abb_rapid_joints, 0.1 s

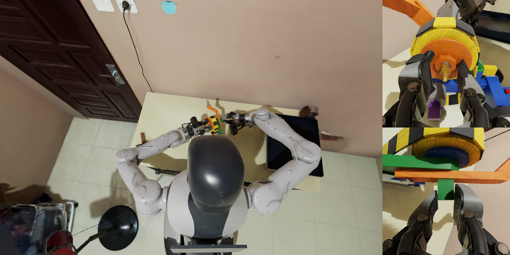R joints 20 -35 -38 -86 -80 -16 -43, 471 -149 156, 16 87 -47, 62 29 73, 20. L joints 30 -52 -2 -92 35 -8 24, 435 -53 148, 38 -92 2, -92 -38 3, 29. Camera 26 56 1227, 34 1 -94, -1 -100 -1
T_ROB_R: MoveAbsJ [20.2,-35.0,-38.4,-85.6,-79.8,-16.1,-43.5], vmax, fine, tool0;
T_ROB_R: g_MoveTo 20.5;
T_ROB_L: MoveAbsJ [30.2,-51.9,-1.6,-91.6,35.2,-8.5,23.7], vmax, fine, tool0;
T_ROB_L: g_MoveTo 29.0;

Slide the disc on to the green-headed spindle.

T_ROB_R: g_MoveTo 0.0;
T_ROB_L: MoveAbsJ [30.3,-51.9,-1.5,-91.5,35.3,-8.6,23.8], vmax, fine, tool0;
T_ROB_L: g_MoveTo 36.5;
